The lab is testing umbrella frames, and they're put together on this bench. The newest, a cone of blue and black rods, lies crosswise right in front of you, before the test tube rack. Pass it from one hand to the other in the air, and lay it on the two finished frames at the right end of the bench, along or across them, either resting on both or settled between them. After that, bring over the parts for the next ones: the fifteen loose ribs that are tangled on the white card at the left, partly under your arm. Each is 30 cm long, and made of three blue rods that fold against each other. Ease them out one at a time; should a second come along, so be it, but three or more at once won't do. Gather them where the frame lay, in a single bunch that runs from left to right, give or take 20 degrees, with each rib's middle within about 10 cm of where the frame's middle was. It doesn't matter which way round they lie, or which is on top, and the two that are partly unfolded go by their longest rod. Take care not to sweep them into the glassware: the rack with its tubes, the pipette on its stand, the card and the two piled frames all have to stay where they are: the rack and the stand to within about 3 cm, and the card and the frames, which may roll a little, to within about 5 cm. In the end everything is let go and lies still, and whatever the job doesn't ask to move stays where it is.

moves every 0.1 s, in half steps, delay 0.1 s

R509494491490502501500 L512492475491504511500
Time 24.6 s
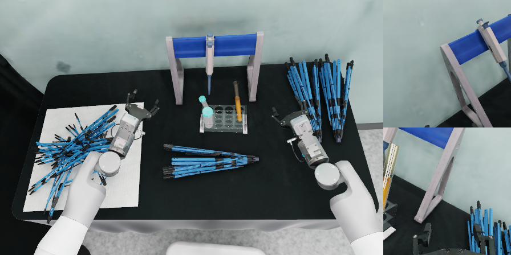C565 R559691357474510596589464528070e592663219 L445684368533507594586538467070e398661232

R520486482480506502500 L526484451484510522500
R524474480480506502500 L533474439482514526500
R522476478478504502500 L532478437482512528500
R522478478478504502500 L535478439482512526500
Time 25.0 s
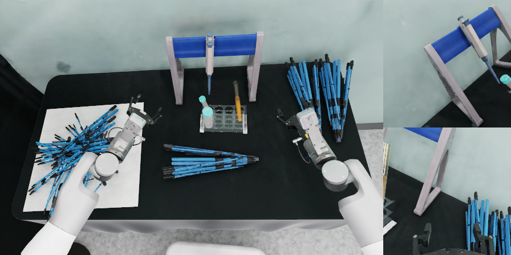C565 R563689354478523595591470529070e597660216 L449681359537523590578546457070e391657229

R524476478480504502500 L535480439482514526500
R522478478478506502500 L533480439482514526500
R524476480478506502500 L533482441482514526500
R522474480480504502500 L537482442484514526500
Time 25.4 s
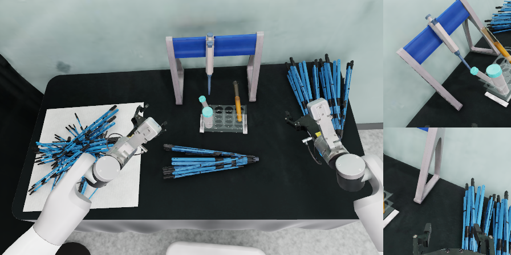C565 R568686349481540590593477530070e601656214 L456679346538544582564552443070e384650229

R524474480480504502500 L537484444484512528500
R524474482480506502500 L537488444484512526500
R525472484480506502500 L537488446484514526500
R525472484480506502500 L537494446482512526500
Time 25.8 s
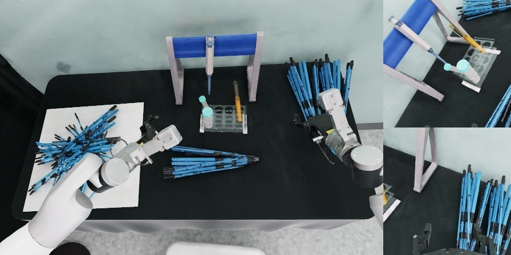C565 R573683345484554582594484529070e605653214 L463678334534562571548554431070e382645235

R525470484480506502500 L539492448484512526500
R525470484480506502500 L543496448484514524500
R525470484480504502500 L542500450486518521500
R513478493490502501500 L526496474493508515500
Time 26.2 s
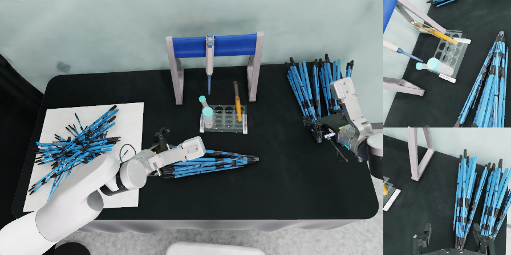C565 R578679340486568572596490527070e607650218 L470679322528576558531550419070e384639247

R516478495490504501500e517474514 L520502472492504519500e502330612
R520484482480506502500e522466520 L523506462487506531500e536302635
R531476485482506498500 L522510454483508538500e562312631
R523480490484504499500 L510512457486508541500e577332613
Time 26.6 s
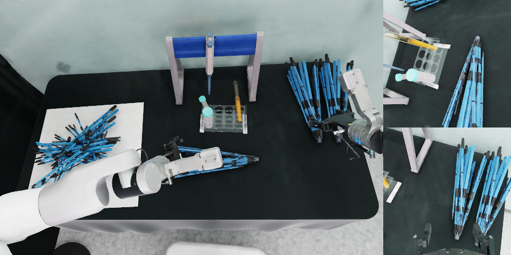C565 R581675336487576564597495525070e610645221 L479681314527583549523544413070e385622261

R519484492488504501500 L499508466490506539500e578360587
R520490496494504497500 L493500489496504526500e557402551
R512494495494502499500e518464504 L504494500501506514500
R509496493492502501500e519460506 L509502489497504510500
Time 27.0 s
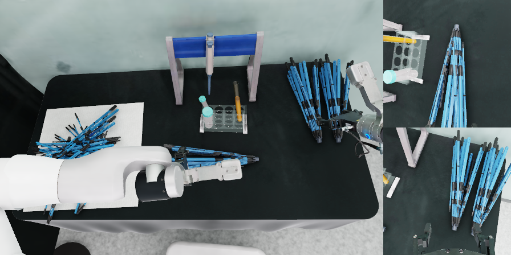C565 R583673335488580558597498524070e614637224 L480683307512590542511541409070e397601275

R518492496494502499500 L513504485495504509500e536470519
R512492497494502499500 L511502491497504506500e534462517
R508494497 L508498497499504506500
R510494497496502498500 L507502493499502506500
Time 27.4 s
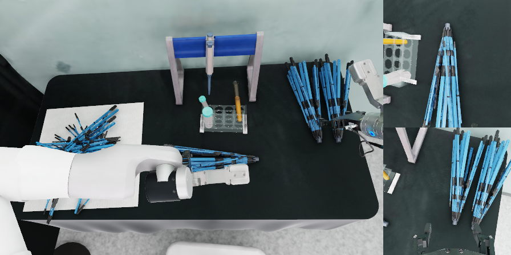C565 R585672333488583554597499523070e617631225 L482684304509592538507538408070e403596279

R508496495e510472503 L507504489497502506500e533466511
R510494497496502500500 L509504489497504506500e537454511
R508496499 L502496502
R504498502 L500498502
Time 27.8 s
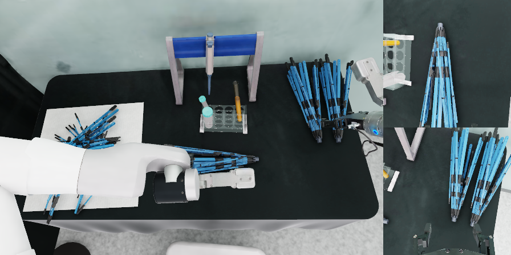C565 R586671333488585552598500522070e618627225 L484684302505593536504536407070e408591281

Re502490502 L500500502
hold
R504500500
hold
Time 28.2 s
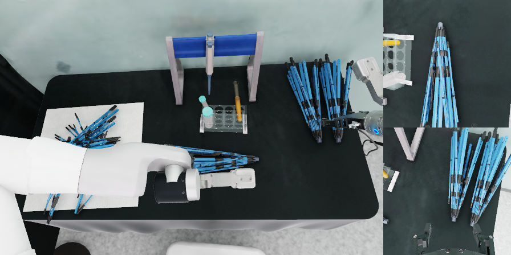C565 R586671333488585552598500522070e618626225 L484684302505593536503536407070e409590281

hold
hold
hold
hold
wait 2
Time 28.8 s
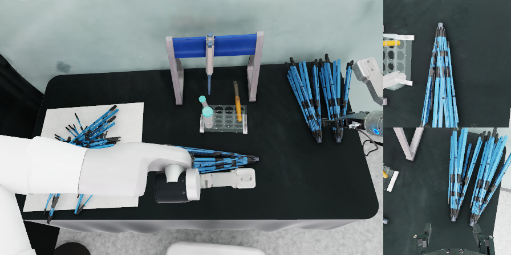C565 R586671333489585552598500521070e619625225 L484684302505593536503536407070e410590281

R487496491499494508500 L509518511
R474492480497490516500 L516536521
R474492476497490516500 L516548521e541498514
R470494475498490518500e514460479 L516550523e547490514
R470494475498490518500e514458481 L511546529
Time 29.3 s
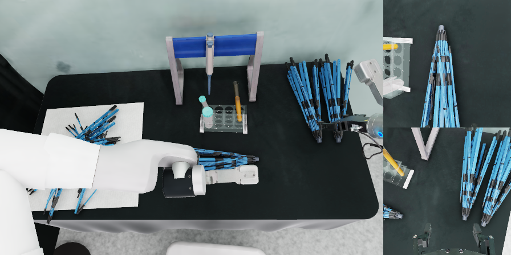C565 R581670329475583550595512528070e620623222 L487691306506593536504536407070e415591283

R476492474497490516500 L510548525
R468490475498490518500 L508554517e535512511
R472494476497490516500 L503550516e533508509
R482500484497492510500 L499532512
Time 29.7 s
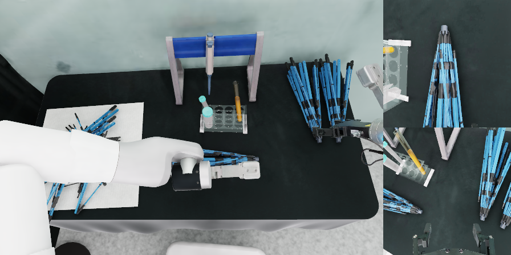C565 R574668324460579546591525534070e622617219 L490701311506593536503536407070e422593286

R485500485497494508500 L499526508
R480498484497494512500 L501528506
R482498484499494512500e503482492 L501528506
R491502489499496506500e503484494 L500518502
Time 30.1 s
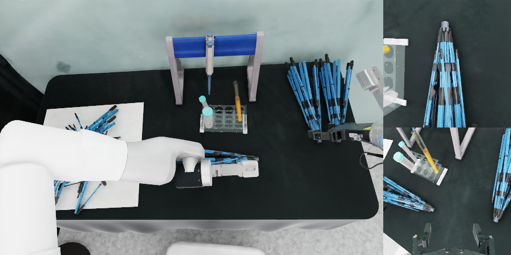C565 R570667321452576543586533538070e622615217 L490706314505593537503536407070e425595286

R493500491498498504500 L500512500
R487496491499496506500 L500510500
R487498489499496508500 L500510500
R487498489499496508500 L500510500
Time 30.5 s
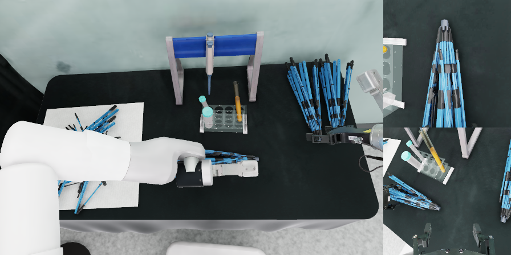C565 R568666320447574542584537540070e623613216 L490709315505593536503536407070e426597287

R489500489499496506500 L500510500
R491502493 L500508500
R497504494 L500506498500500500460
R498502496 L500504498500500500460
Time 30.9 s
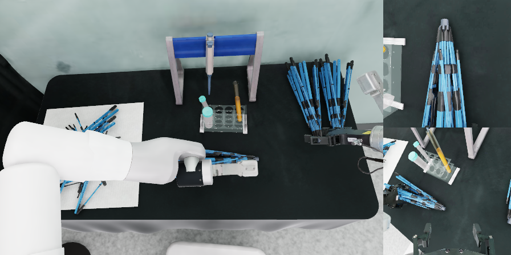C565 R567666318444572540582540542070e623613216 L490710315505593537503536407064e426597287

R498502496 L500502496498500500460
R496502496 L500502496498500500460
R496502496 L500502496500500500460
L500502498500500500460
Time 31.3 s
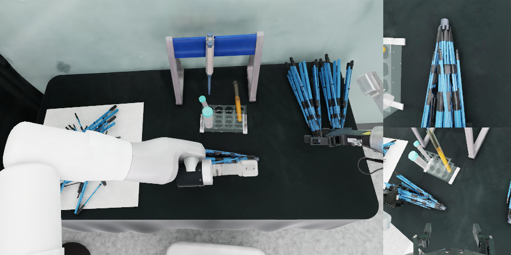C565 R566666318444572540582540542070e623613216 L490710315505593537503536407053e426597287

hold
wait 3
R487496491499494510500 L500484498498502500490
R474492480498490518500 L500468498500506502490
R476496478496492518500 L500448504504512504490
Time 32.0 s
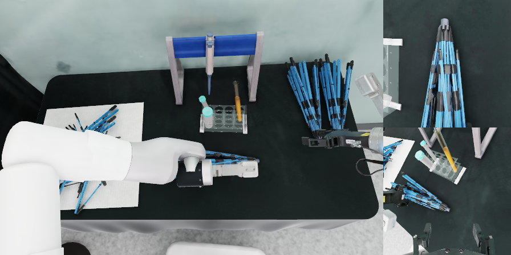C565 R563665316438569538578545544070e623613215 L490709314505594535502535406053e426596287

R476496478498490518500 L504438504504518504490
R474496478498490518500 L508436503507522505490
R474498480496492518500 L510438501509526509490
R472498480498492518500 L516440495509530509490
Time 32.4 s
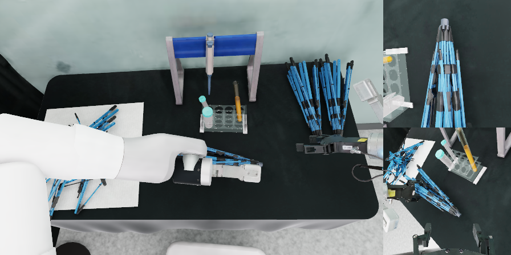C565 R557663311427560531567556549070e623613215 L491698313506593536487537408053e426586285

R470500481498490518500 L519440492507532509490
R470504481496490520500 L523444490507532509490
R468504483498490520500 L527446489509534511490
R468508483498490518493 L529448485509536511490
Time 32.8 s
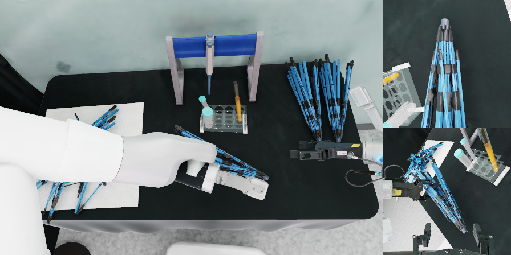C565 R551663307417550524554565553070e622615216 L495687310508592538464538415053e430574281

R468508483496490518493 L531446485509536509490e514456479
R468510485496490520491 L529446485509536511490e508462479
R469510487498490520494 L533448483509534509490
R471512489498492518492 L531452483507532507490
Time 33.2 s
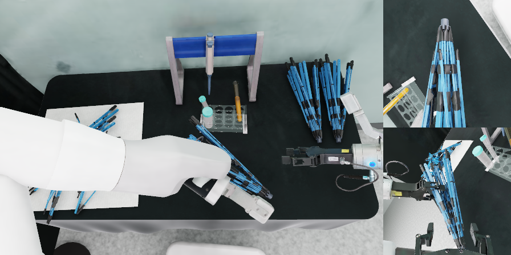C565 R544664303409537517540573555061e621619218 L500678306511591539440537429053e434565277

R475510490497492514494 L525458488507528507490
R479510492497494510500 L519464492507522505490
R488506499499498506500 L514478497504512504490e492498499
R492506499501498506495 L510482499504510502490e488506503
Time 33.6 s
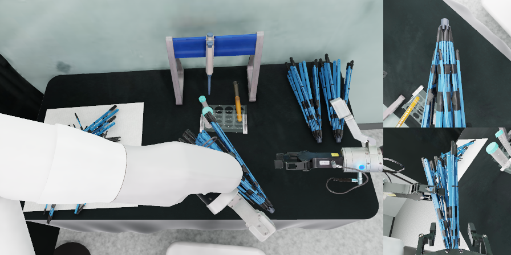C565 R539665301405529511530577556054e620624220 L504671303513591540426536443053e437558272

R490504497501496508495 L513484493502510500490
R490506497499496506500 L512482495502510502490
R492506499498498504500 L512482497504510502490
R492504499499498506500 L512482499504510502490
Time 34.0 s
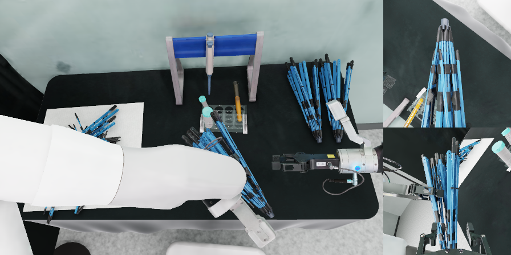C565 R537666300404525509526579556049e619626221 L506668301514591540422535448053e436558272

R492504497501498506500 L512484497502510502490e494500501
R492506497500498504500 L512484497502510502490e490502503
R494504499 L508490499
L506494501
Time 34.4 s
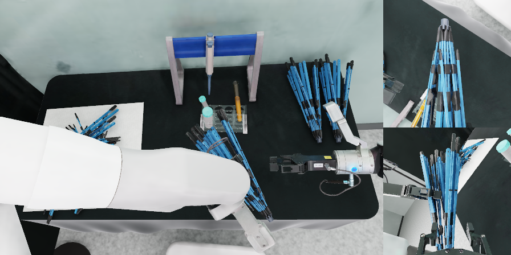C565 R536666300403522508522580556049e619627222 L507666300514591540418533454053e436557271

L504494504
L504494504
L502496504
L502496504
L502496502
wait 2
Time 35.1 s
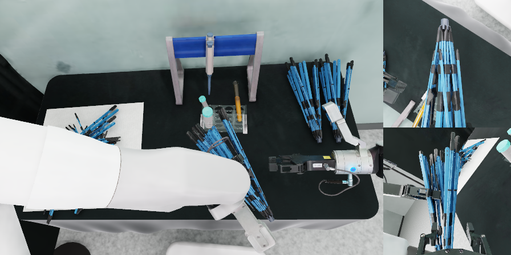C565 R535667300403522508522580556049e618628222 L508665301515590540418534454053e436557271

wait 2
R481504494
R463510485
R450510484
R455508490
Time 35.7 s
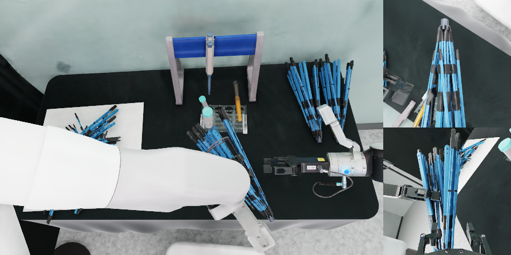C565 R531668299403522508523579556049e618628222 L508665300515590540418534455053e436557271

R467504493
R474504496
R476504498
R478502498
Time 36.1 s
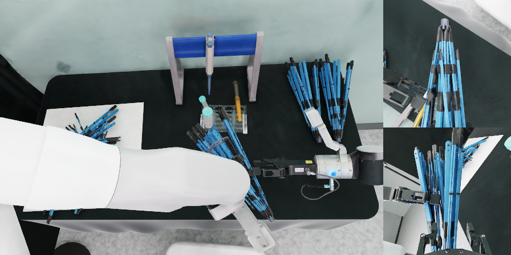C565 R525670298403522508523579556049e617631223 L508665300515590540418534455053e436557271

R482500498
R486500497
R486500497
R484502499
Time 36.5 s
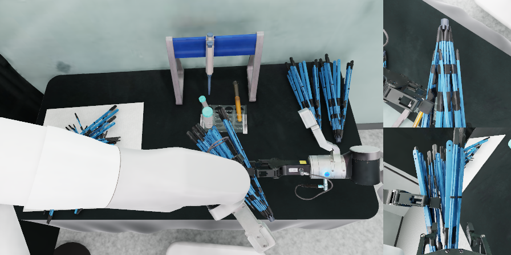C565 R522670298403522508522579556049e616633224 L508665301515590540418534455053e436557271

R482502498
R488500497
R494498499498498502460
R498498498498498500460
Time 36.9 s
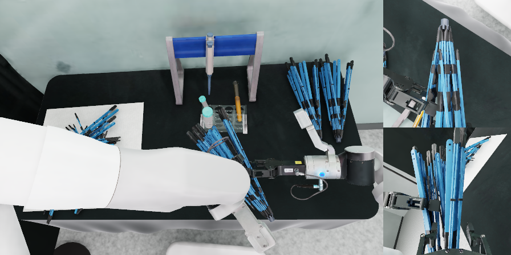C565 R519671298403521508522580556043e615634225 L508665301515590540418534455053e436557271

R500500500500500500464
R500496500502500500475
R500496500500500500475
R500498498500500500475
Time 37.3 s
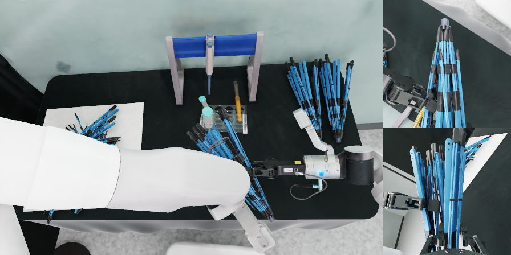C565 R519671298403522507522580556027e615634225 L508665301515590540418534455053e436557271

hold
hold
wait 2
L500500500500500500514
L500500502500500500513
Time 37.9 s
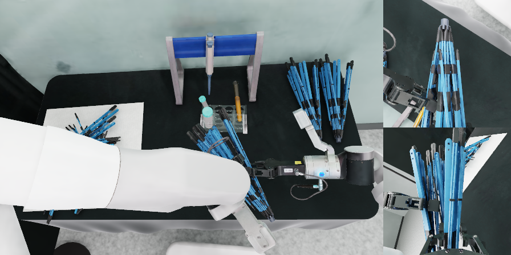C565 R519671298403522507522580556027e615634225 L508665300515590540418534455053e436557271

L500500502500500500511
hold
hold
hold
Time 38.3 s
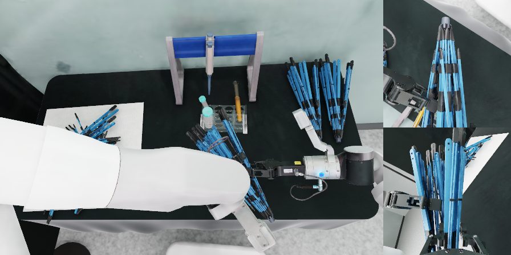C565 R519670298403521507522580556027e615634225 L508665301515590540418534455064e435556271

hold
L495476488
L490452477
L474450482500498500500
L457460490498496502500
R527498514501508492490 L440474497496494502500
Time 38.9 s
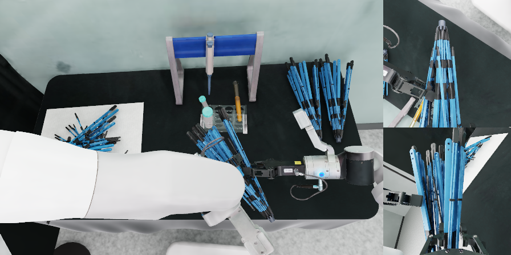C565 R519671298403521507522580556027e616633224 L504658297514591540418533453065e430552267

R553496525501516484490 L430482502496492502500
R537496515501510488490 L456490502498494502500
R529496507501506490490 L457498508498496502500e461508494
R535498513501510488490 L439506510496494504500e449514495
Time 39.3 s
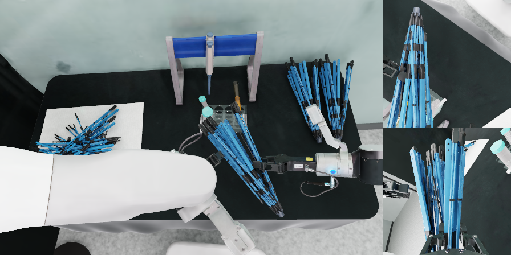C565 R527670302406529515533577554027e618629222 L493655298511592538419530450065e420550262

R542496518501512488490 L436510508494492503500
R539496514501510488490 L439510510494492503500
R539496514501510486490 L431510514494492505500
R540494516501510486490 L431510514494492505500e441528491
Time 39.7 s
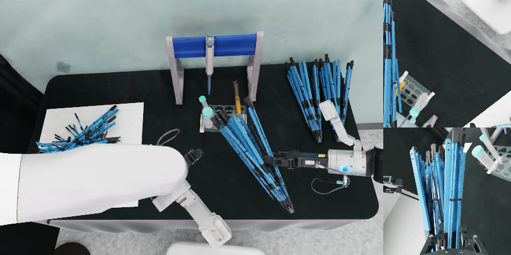C565 R535670306410538523544574551027e620624219 L480656300506593535421526445065e411553260

R540492516503510486490 L431510512494490503500e435538494
R542492518503512486490 L435514510492490501500
R540494518503512488490 L435514510492492503500
R540494518501510488490 L433510514494492505500e443542487
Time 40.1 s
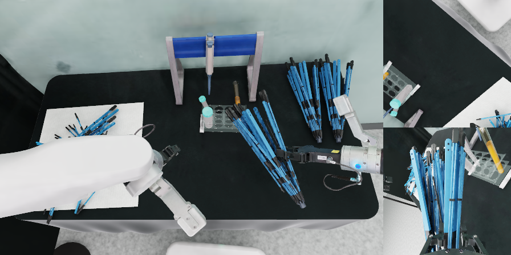C565 R544670310417547531556568547027e622619216 L466659303502595531423521440065e399558257

R542494518501510486490 L431510516496492504500e435554488
R542492520503512486490 L439514512494490499500
R540494520503512486490 L435514514494492501500
R538494521503510486490 L431510518494492503500
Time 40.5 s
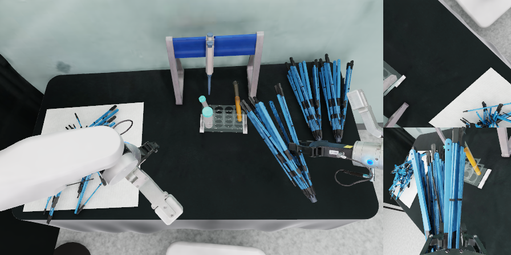C565 R554670314425554538567562542027e623615214 L452661306498596528426517435065e389566254

R536494521501510488490 L436510520494492503500e454554482
R536496525501512488490 L436510522496492502500e452564484
R539500529503514486490 L440514520496492498500
R537498529503512486490 L438512522496492500500
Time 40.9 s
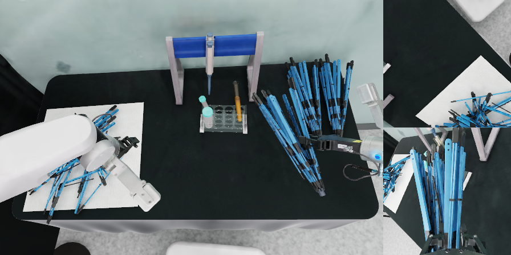C565 R563670319436562546577553535027e623613214 L437663311494597524428513431065e380575249

R535498529503512486490 L436512522496492502493
R533500535503512486490 L434510526496494502493e475544486
R527502532501512488490 L436510526496494502495e475548488
R527502536503512488490 L440514524496492500495
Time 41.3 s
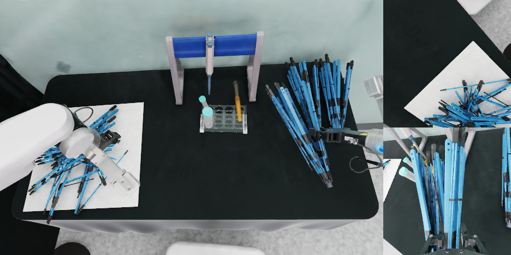C565 R570671324447567551585545529027e623614215 L425665315491597522430509429059e376581247

R530502537503512486490 L438512526496494500500
R527502536501512486490 L436512526496494502500
R525500536503512486490 L434512526496494502500
R528502538503512486490 L434512526496494502500e492526499
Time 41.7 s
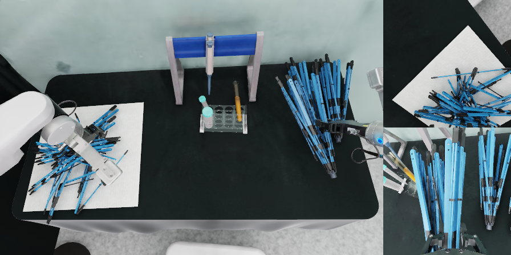C565 R577672331460572556591535521027e622617218 L412667320489598519433506426055e374585245

R525502536503512488490 L436512526496494502500e492528501
R526502538503512488490 L440514524496494500493
R528502538503512486490 L434514524496494502493
R527502536501512486490 L436512526496494502500
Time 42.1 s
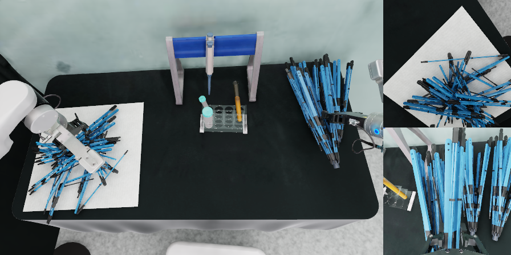C565 R583673338473575560596525512027e620621223 L399669326486598516435503424051e374588246

R525504534501512488490 L436512526496494502500
R526504538503512486490 L436512528496494502500
R525506536503512486490 L438512526496494502500
R528512542501512486490 L465508513e503510510
